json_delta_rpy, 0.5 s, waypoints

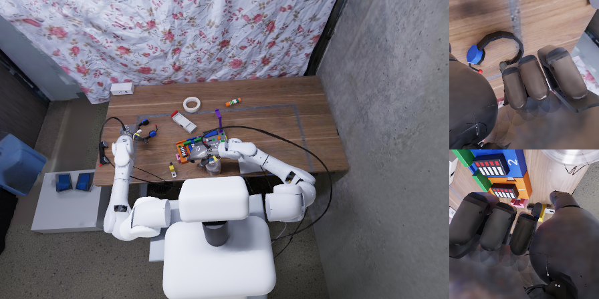R 375 123 99, 3 21 -98, -58 -79 -19, 19, tips -43 -141 235, -42 -168 237, -20 -140 138, -1 -142 133, 16 -149 128. L 564 438 86, 0 0 -100, 81 59 0, 75, tips -95 120 213, -97 211 218, -43 152 124, -25 150 119, -8 162 112. Camera -192 -21 1305, 47 -1 -88, -6 -100 -1

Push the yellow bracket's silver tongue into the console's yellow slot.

{"right": {"position": {"x": 4.7, "y": 58.6, "z": -9.5}, "rotation": {"roll": -5.0, "pitch": -9.0, "yaw": 20.5}, "grip": 0.34, "thumb": {"thumb_x": -2.3, "thumb_y": 4.9, "thumb_z": 1.7}, "index": {"index_x": -2.3, "index_y": -5.7, "index_z": 2.4}, "ring": {"ring_x": 0.0, "ring_y": -0.1, "ring_z": -0.1}}, "left": {"position": {"x": 0.0, "y": -0.3, "z": -0.2}, "rotation": {"roll": 0.0, "pitch": 0.0, "yaw": -0.1}, "grip": 0.82, "thumb": {"thumb_x": 0.0, "thumb_y": 0.2, "thumb_z": 0.0}, "index": {"index_x": 0.2, "index_y": -0.3, "index_z": 0.1}, "little": {"little_x": 0.0, "little_y": 0.1, "little_z": -0.1}}}
